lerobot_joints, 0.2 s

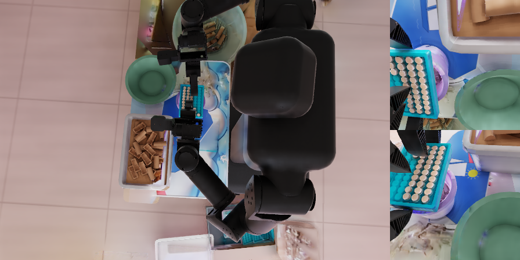R joints 1 -48 19 -111 -120 70 -48, 233 -159 120, -6 47 -88, 11 -87 -48, 54. L joints -9 20 -42 -109 115 44 73, 244 -68 118, 0 -48 -88, 1 -88 48, 55. Camera 208 222 1397, 1 -17 -99, -100 -6 0
{"right_j1.pos": 0.9, "right_j2.pos": -47.7, "right_j3.pos": 18.9, "right_j4.pos": -110.7, "right_j5.pos": -120.5, "right_j6.pos": 70.0, "right_j7.pos": -47.6, "right_grip.pos": 58, "left_j1.pos": -8.6, "left_j2.pos": 20.2, "left_j3.pos": -42.3, "left_j4.pos": -108.7, "left_j5.pos": 115.3, "left_j6.pos": 44.0, "left_j7.pos": 73.0, "left_grip.pos": 59}

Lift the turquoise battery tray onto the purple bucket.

{"right_j1.pos": 1.5, "right_j2.pos": -47.5, "right_j3.pos": 17.9, "right_j4.pos": -110.7, "right_j5.pos": -120.1, "right_j6.pos": 70.7, "right_j7.pos": -45.3, "right_grip.pos": 55, "left_j1.pos": -10.1, "left_j2.pos": 20.1, "left_j3.pos": -44.5, "left_j4.pos": -108.3, "left_j5.pos": 115.7, "left_j6.pos": 43.1, "left_j7.pos": 71.4, "left_grip.pos": 56}
